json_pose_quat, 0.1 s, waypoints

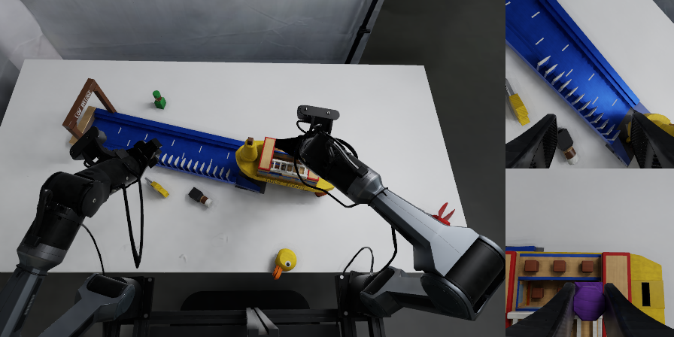R 318 -151 196, 48 -11 -87, -22 -98 0, 20. L 271 219 241, 62 -18 -77, 40 -77 50, 53. Camera -6 2 851, 38 -2 -92, -1 -100 2
{"right": {"position": [0.318, -0.151, 0.196], "rotation": [0.030, 0.961, -0.106, 0.255], "gripper": 0.020}, "left": {"position": [0.271, 0.219, 0.241], "rotation": [0.188, 0.896, 0.284, 0.285], "gripper": 0.053}}

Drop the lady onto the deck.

{"right": {"position": [0.319, -0.150, 0.194], "rotation": [0.034, 0.960, -0.108, 0.255], "gripper": 0.000}, "left": {"rotation": [0.187, 0.899, 0.279, 0.283], "gripper": 0.054}}
